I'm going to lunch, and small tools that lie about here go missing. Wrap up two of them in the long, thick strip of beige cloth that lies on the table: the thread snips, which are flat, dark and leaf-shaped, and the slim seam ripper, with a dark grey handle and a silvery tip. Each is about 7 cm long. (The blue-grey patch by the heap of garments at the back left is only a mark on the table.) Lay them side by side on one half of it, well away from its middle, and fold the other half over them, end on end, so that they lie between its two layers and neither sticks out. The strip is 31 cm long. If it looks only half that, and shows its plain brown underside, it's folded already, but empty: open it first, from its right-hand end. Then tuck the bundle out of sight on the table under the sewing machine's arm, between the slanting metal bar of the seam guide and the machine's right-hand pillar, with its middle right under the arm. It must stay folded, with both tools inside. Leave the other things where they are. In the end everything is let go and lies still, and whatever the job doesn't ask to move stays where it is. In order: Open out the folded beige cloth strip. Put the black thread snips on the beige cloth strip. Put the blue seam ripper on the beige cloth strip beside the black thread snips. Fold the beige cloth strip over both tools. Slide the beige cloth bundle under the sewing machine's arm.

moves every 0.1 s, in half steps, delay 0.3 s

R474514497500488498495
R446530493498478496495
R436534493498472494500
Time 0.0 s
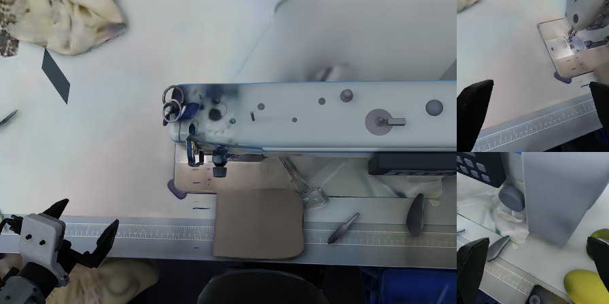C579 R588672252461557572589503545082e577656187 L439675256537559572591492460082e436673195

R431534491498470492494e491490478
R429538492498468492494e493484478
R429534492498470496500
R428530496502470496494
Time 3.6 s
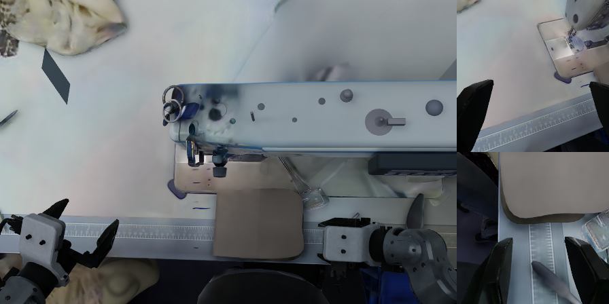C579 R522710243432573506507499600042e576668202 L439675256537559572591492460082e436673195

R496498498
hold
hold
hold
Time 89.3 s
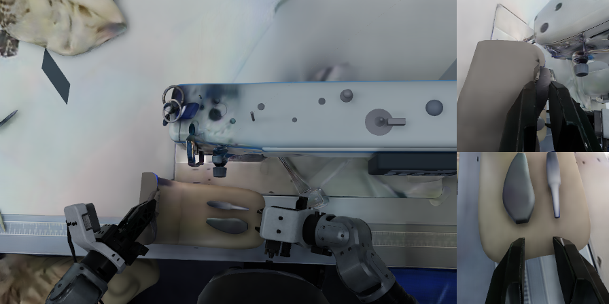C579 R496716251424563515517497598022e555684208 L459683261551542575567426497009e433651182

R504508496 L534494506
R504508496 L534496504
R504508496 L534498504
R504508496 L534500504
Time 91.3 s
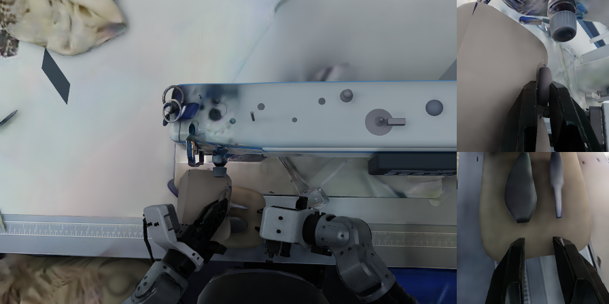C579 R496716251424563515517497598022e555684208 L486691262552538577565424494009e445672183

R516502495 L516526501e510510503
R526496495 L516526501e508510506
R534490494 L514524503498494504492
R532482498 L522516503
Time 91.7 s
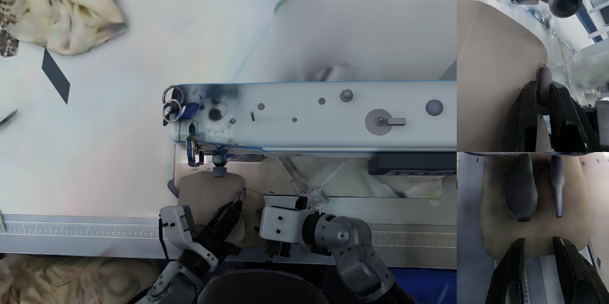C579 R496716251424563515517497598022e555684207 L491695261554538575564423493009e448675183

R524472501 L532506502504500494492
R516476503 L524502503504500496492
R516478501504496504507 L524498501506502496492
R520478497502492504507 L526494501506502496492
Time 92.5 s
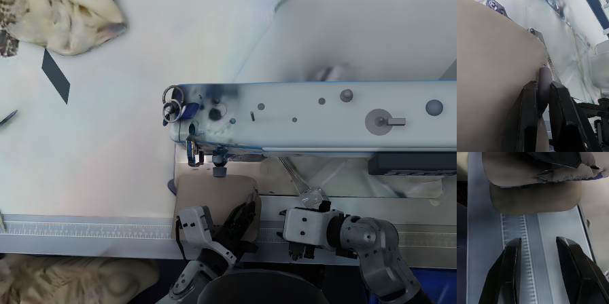C579 R506714249426566512516500599028e561681205 L495703262549542576567426497009e453678184

R526476497502492504500 L530500498
R522478497502492506500 L528500497
R522478497502492504505 L522500495
R524478497504492504505 L516498493
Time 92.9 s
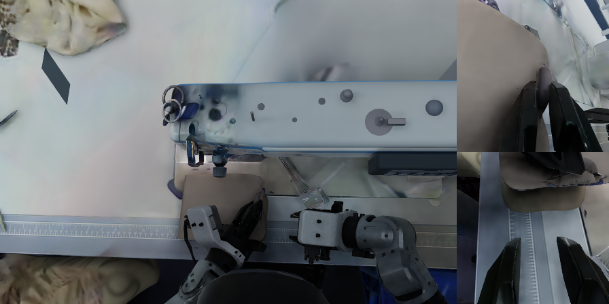C579 R511711248425565508511500599029e565679205 L498704262549540577567426496009e455679184

R528478497502492504500 L514496493
R528478497504490504500 L514496495
R530478498502490502500 L514496495
R530480496502492502500e530472502 L514496493
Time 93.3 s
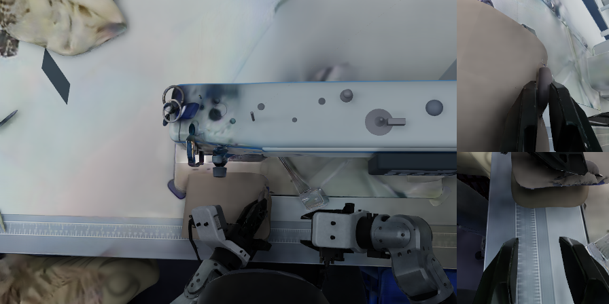C579 R515708247424564505507501600033e567677204 L499704263548539578567426496009e456679184

R530478496502492504500e534468502 L510498496
R526480497502494504500 L506498498
R512484503504496504500 L504498498500502498520
R506490506 L502498498500502500520
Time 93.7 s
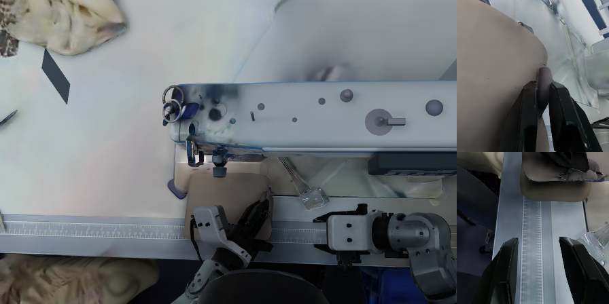C579 R522705245424564499500502600033e571673203 L501704262550539578566425495009e457680184

R504494504 L500496502502500500515
R502494506 L494494506
R502494506 L494494506
R502494506 L496496504
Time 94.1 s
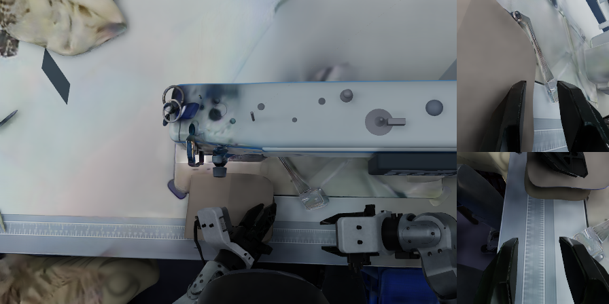C579 R523704245422563498499501600033e574671203 L502704261552540576566425495027e457680184

R502496504 L498496504
R502496504 L488490501
R500498502 L480484499
L476480495
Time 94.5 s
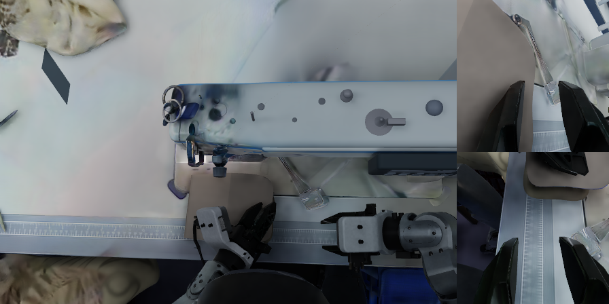C579 R523703245422563499499500600033e574671204 L502704261551540576566425495028e456679184

Re512486503 L476478497
Re514484505 L474478497e466484500
L474478497e464482502
R496500498 L472476497498500498500
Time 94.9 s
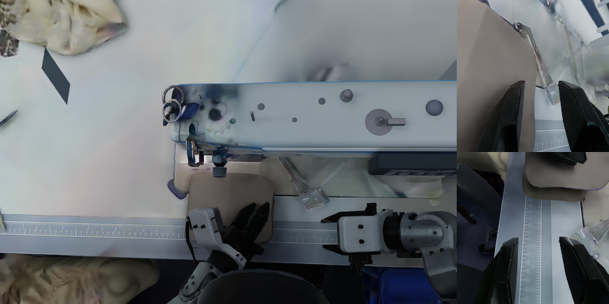C579 R524703246423563499498500600033e574670204 L498701261551540577566425494028e453677184

L478480499
L476488499500502500500
L472496499500504500500
L466496500500506502500
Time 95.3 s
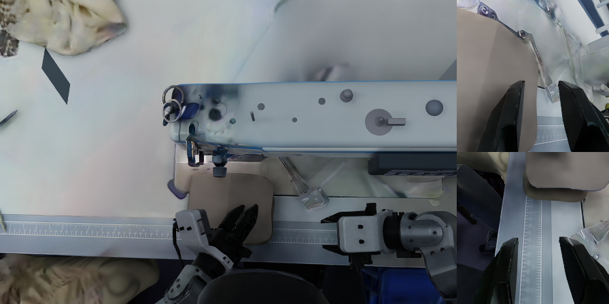C579 R523703245422563499498500600033e575669204 L493697260551540576566425494028e447674184

L464496502498504500500
L464496502498504502500
Re508490504 L464496502500504500500
Re508490504 L462498502500504502500
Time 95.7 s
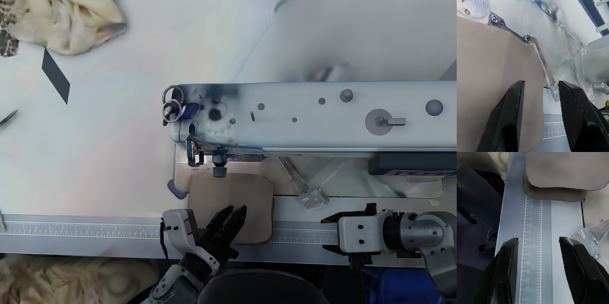C579 R523703245422563499498500600033e576669204 L489697259553541574567426493028e443671184

L464500502498504502500
L464500502500504502500
L462500502500504502500
L460500502500504502500
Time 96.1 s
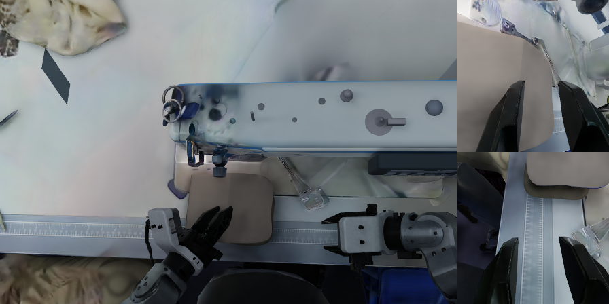C579 R523703245422563498498500600033e577668205 L483697259555542572568427491028e438666184

L460498504500504502500
L458498504500504502500
L458498504500504504500
L458498504498504504500
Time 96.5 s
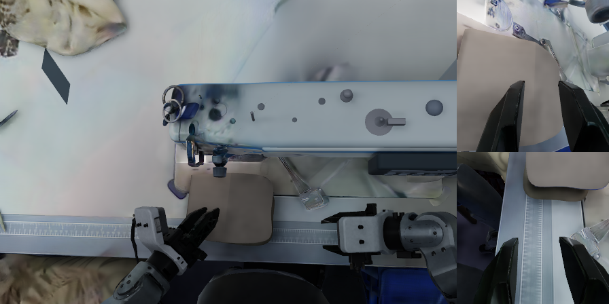C579 R523703245422563499498500600033e576668205 L478697258557543570568428489028e434662185

L460498504
L462498504500502502500
L464498504500502502500
L466496506
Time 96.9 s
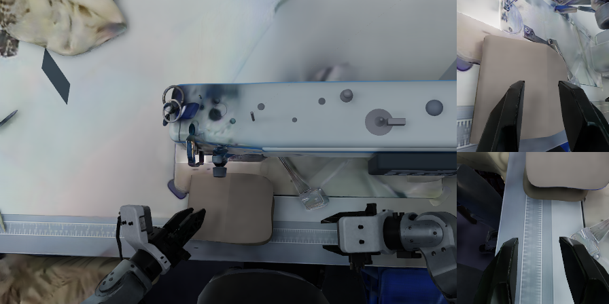C579 R523703245422563499498500600033e577668205 L472697258559545567569428487028e432658186

L468496506502502504500
L470496506
L472498505502502504500
L474498505
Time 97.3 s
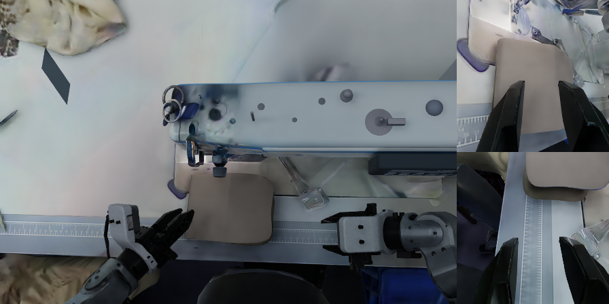C579 R523703245422563499498500600033e577668205 L468697258560546566569429486028e430656187

L474498505
L476498505500500502500
L478498505
L478496505
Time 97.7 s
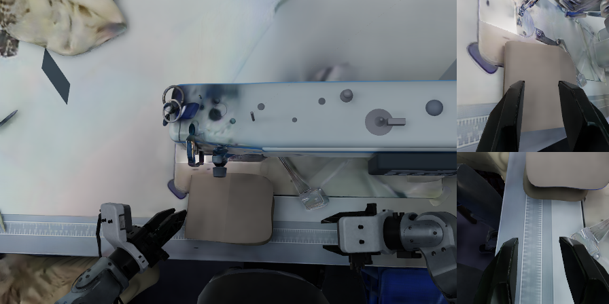C579 R523703245422563499498500600033e577668205 L465697258561546565569429485028e429654188

L480496505500500502500
L480496505
L480496505
L480496505
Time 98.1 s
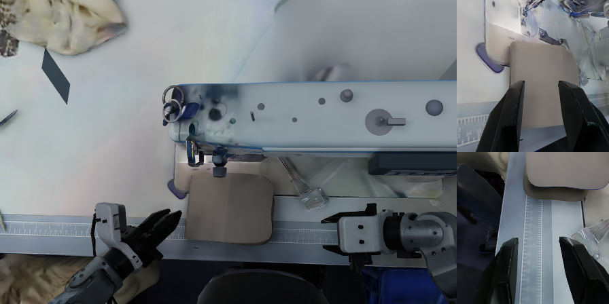C579 R523703245422563499498500600033e577668205 L463697258562546564569429485028e429653188

L482496507502500504500
L482496507
L480496507
L480496505
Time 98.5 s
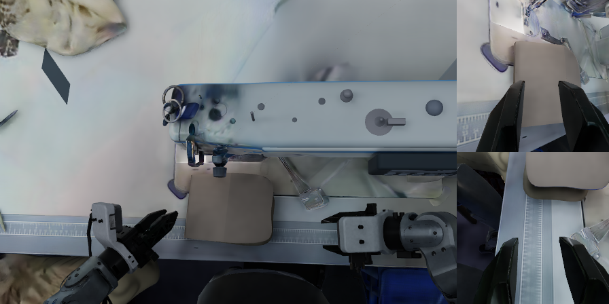C579 R523703245422563499498500600033e577668205 L462697257562547563569429484028e429652188

L480496505
L480496507502500504500
L480498507
L484498507
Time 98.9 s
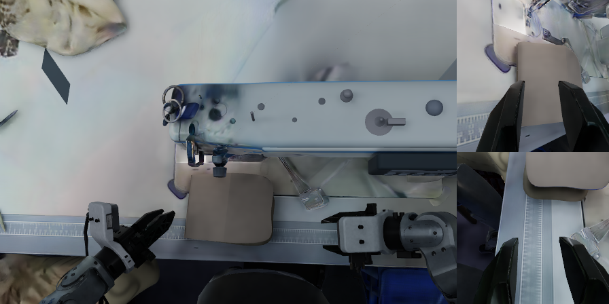C579 R523703245422563499498500600033e577668205 L461697257562547563569430484028e428652189

L486496507
L488496507
L488496507
L488496507
